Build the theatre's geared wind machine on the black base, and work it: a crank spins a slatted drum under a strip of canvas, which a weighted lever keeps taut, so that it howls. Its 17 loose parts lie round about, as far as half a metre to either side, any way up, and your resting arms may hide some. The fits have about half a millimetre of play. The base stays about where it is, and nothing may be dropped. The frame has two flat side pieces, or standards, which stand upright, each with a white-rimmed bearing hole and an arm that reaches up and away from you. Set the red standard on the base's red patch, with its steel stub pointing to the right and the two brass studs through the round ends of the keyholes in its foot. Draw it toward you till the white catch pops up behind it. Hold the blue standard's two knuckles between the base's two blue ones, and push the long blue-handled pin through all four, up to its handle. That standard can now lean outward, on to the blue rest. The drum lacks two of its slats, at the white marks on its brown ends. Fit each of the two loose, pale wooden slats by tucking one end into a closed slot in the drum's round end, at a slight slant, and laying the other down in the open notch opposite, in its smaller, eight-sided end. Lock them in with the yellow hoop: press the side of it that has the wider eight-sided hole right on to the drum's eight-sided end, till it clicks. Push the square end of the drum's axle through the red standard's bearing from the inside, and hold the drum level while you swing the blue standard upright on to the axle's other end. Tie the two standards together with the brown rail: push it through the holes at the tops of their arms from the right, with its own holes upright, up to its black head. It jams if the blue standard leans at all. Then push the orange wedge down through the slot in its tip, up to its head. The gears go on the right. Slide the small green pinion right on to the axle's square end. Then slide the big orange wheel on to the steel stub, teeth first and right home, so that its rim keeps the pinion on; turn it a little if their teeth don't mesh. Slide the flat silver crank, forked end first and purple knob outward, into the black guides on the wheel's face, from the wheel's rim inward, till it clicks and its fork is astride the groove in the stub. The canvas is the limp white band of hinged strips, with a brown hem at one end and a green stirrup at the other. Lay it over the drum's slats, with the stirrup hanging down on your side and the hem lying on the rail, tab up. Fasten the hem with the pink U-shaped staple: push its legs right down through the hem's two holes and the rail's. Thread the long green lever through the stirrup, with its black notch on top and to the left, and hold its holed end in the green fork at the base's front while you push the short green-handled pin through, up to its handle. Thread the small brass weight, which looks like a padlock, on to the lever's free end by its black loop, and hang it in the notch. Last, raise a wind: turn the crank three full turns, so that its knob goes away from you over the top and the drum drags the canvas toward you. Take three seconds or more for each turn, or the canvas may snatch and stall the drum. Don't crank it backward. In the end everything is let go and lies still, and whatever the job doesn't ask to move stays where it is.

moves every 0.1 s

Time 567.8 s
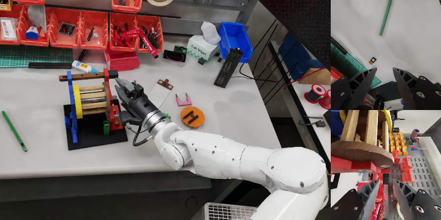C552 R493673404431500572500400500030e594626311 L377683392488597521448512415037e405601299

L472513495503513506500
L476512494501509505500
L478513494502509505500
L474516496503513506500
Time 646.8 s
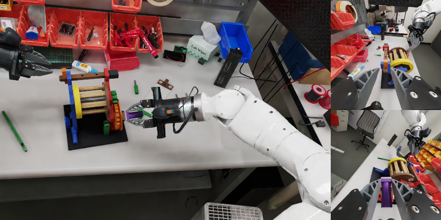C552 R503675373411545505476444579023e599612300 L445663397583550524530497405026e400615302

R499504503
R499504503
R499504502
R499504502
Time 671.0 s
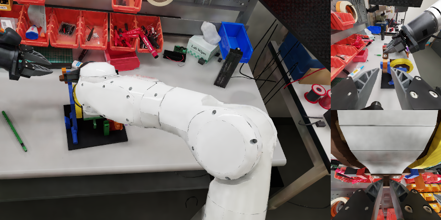C552 R470667408478563575404500472013e544589308 L445663397583550524530497405026e400615302

hold
hold
hold
R500500500500500500514
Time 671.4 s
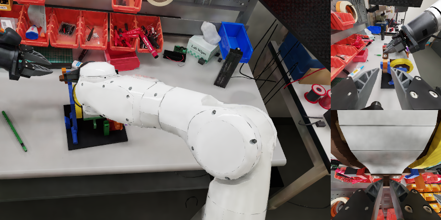C552 R470667408478563574404500472014e544589308 L445663397583550524530497405026e400615302

R500500500500500500509
R500500500500500500507
hold
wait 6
R501497496
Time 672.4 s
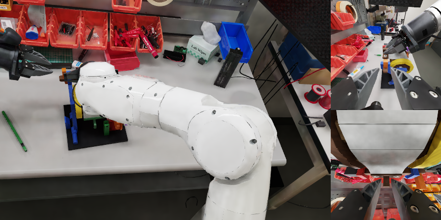C552 R470667408478563574404501472022e544588307 L445663397583550524530497405026e400615302

R502494492
R506489485
R509486481501499501500
R518484480501498501506
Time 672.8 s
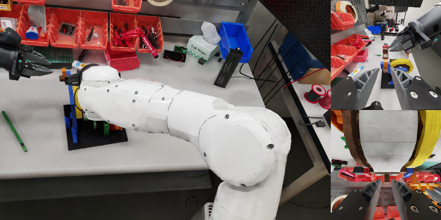C552 R473664402478563574404500471023e549585304 L445663397583550524530497405026e400615302

R525484480500498501506
R533488487499498502515
R536494493499498501512
R532498496499499501507
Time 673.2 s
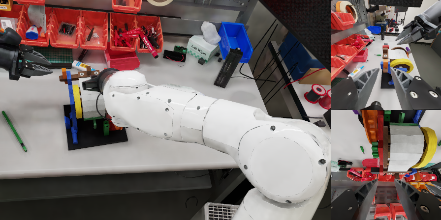C552 R485660397475564573405499468038e561582298 L445663397583550524530497405026e400615302

R529501500498499501514
R533506505498499500514
R537508508498500500508
R536511507497500499512
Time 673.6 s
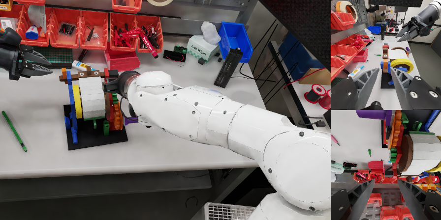C552 R498663399474566571406499467054e570583296 L445663397583550524530497405026e400615302

R535513508497500499511
R534514509497500500506
R522509506
R522511506498501500508
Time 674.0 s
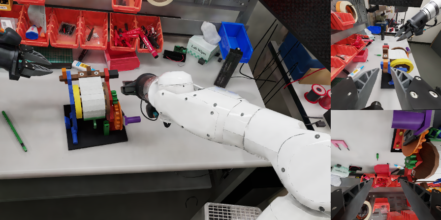C552 R509668401475568568406498466064e576585295 L445663397583550524530497405026e400615302

R525515507497500499508
R533519509496501498505
R521511506
R520512506498500500500
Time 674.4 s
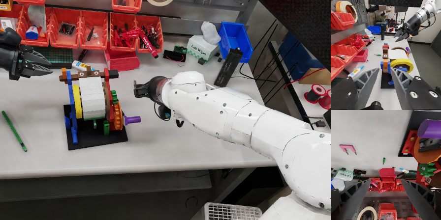C552 R518673404476571566406499467070e579587296 L445663397583550524530497405026e400615302

R525517507497500499500
R533522509496502499500
R520514505
R520514505497501499500
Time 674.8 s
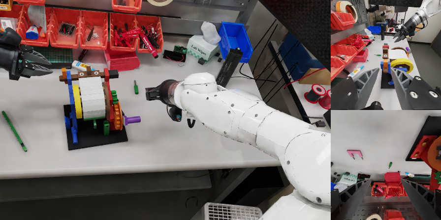C552 R528680407478574563405499468070e582590298 L445663397583550524530497405026e400615302

R524518506496500499500
R531523509496501499500
R520516505497501499500
R520516505497501499500
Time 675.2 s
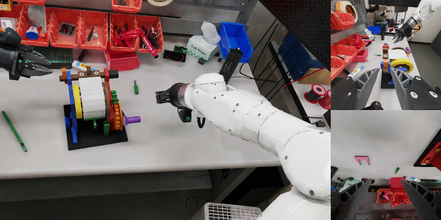C552 R537686409480578560405500468070e583593300 L445663397583550524530497405026e400615302

R523519506496501499500
R531524508495502498500
R519516505497501499500
R518516507497501499500
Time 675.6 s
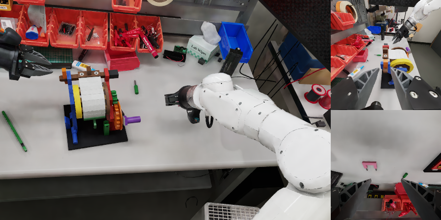C552 R546693412482581556405500470070e583597303 L445663397583550524530497405026e400615302

R521521510496501499500
R526524512496502498500
R515517506497501499500
R511513506498501499500
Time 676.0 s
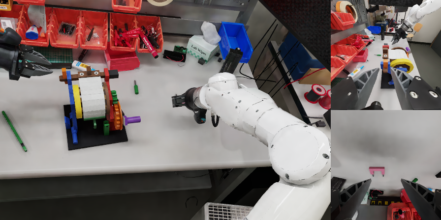C552 R553700416484583553404500472070e583601308 L445663397583550524530497405026e400615302

R511513509498500499500
R512514509497500499500
R510512507
R506508504
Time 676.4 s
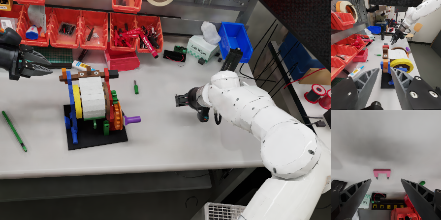C552 R557704419485585551404500472070e581605311 L445663397583550524530497405026e400615302

R504507503
R503506505499500500500
R503506505
R503505505499500500500
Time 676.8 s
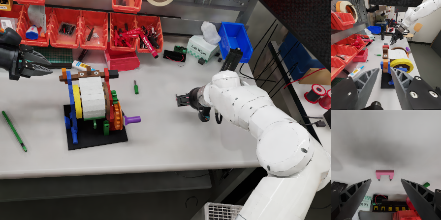C552 R559706421486585550404500472070e580607313 L445663397583550524530497405026e400615302

R502505504
R502505505499500500500
R500504502
hold
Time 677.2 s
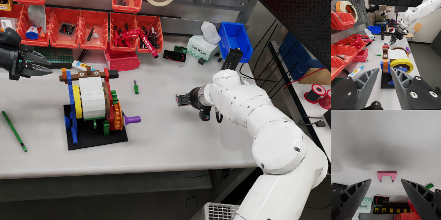C552 R560708423486586549404500473070e580609314 L445663397583550524530497405026e400615302

hold
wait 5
R500503501
R499505503500501499500
R499506503
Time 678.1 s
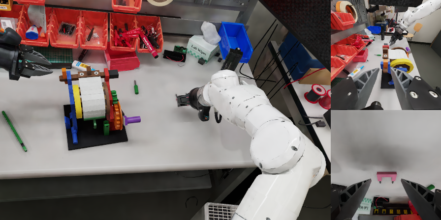C552 R560709423487586549404500473070e579610315 L445663397583550524530497405026e400615302

R498506503
R499506503
R499507504
R499506504499500500500
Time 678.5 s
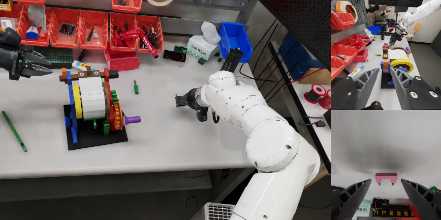C552 R559712424487586549404501473070e578612316 L445663397583550524530497405026e400615302

R499507504
R498506504
R499507503
R499505503
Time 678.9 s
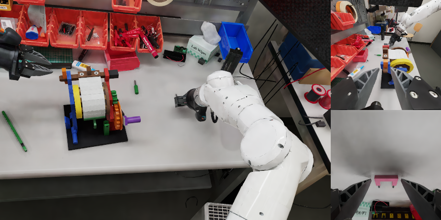C552 R559714425487587548404501473070e576614318 L445663397583550524530497405026e400615302

R499505503
R498505503
R499503502
hold
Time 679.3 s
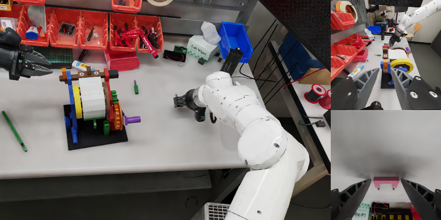C552 R559716426487587548404501473070e576615319 L445663397583550524530497405026e400615302

hold
hold
R499500501500500500460
R499500501500500500460
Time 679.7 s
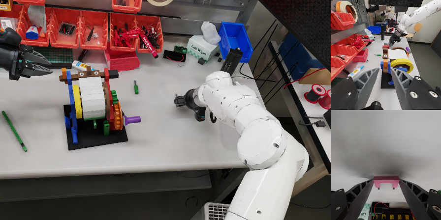C552 R558715427487587548404501473056e576615319 L445663397583550524530497405026e400615302

R500500500500500500460
R500500500500500500460
R500500500500500500460
R500500500500500500460
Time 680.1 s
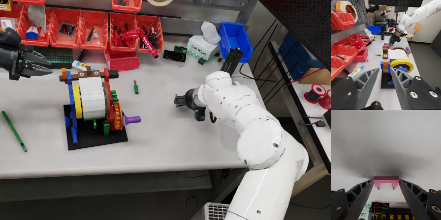C552 R558715427487587548404501473055e576615319 L445663397583550524530497405026e400615302

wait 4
R500495500
R500490499
R499480498500501501490
R498473497
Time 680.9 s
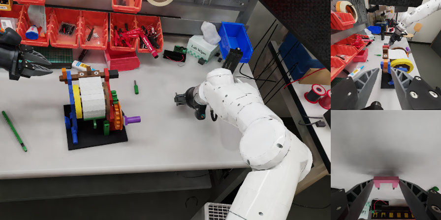C552 R558711426486587547404500473055e576612317 L445663397583550524530497405026e400615302

R496461495500503502490
R493454492500504503490
R490447491500504504490
R488445488500505505490
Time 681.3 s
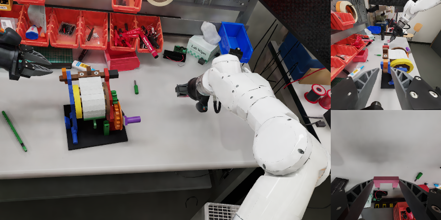C552 R554694421485587547402494479055e578603312 L445663397583550524530497405026e400615302

R486445488500508507490
R486447488499509509490
R485450488498510510490
R486453489498511511490e494478482
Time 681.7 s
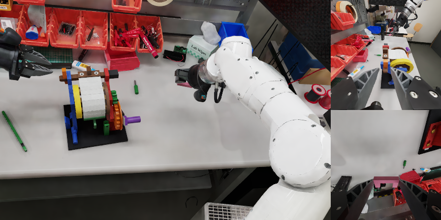C552 R548674416479586546402479494055e578594304 L445663397583550524530497405026e400615302

R485456489497512512490e492479483
R487458489497513511490
R486461490497514511490
R485463490497513512490
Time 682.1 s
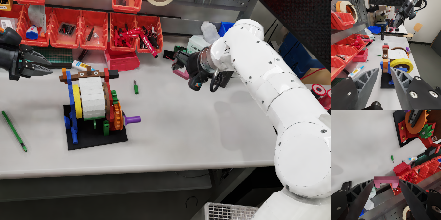C552 R541659411472584546409462514055e576587298 L445663397583550524530497405026e400615302

R485465491497513512490
R486467491497513512490
R486469491497513511490
R486471491496513511490e503494488
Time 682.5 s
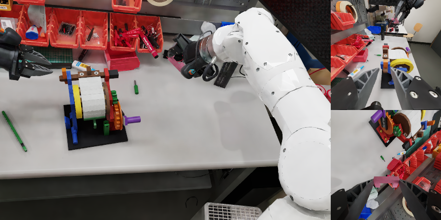C552 R535646408466581548422447533055e574582293 L445663397583550524530497405026e400615302

R485473491496513512490e505495489
R483474491497513513490
R484476491497513512490
R483477491496513512490
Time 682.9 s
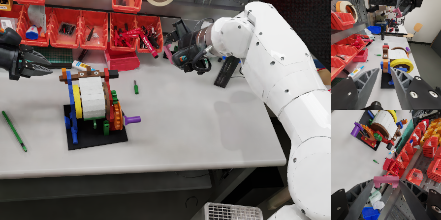C552 R528636405461577551442436551055e575580288 L445663397583550524530497405026e400615302

R483479492496513513490
R482481492497512512490
R482483492496512512490
R482484492496513513490
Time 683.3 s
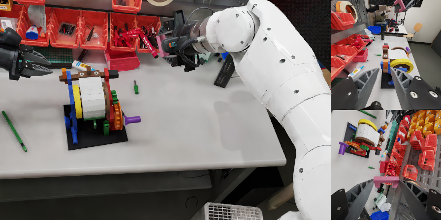C552 R521628402457572555466431564055e574578285 L445663397583550524530497405026e400615302

R482486493496513512490
R482487493497512512490
R481488495497512512490
R482491494496513513490
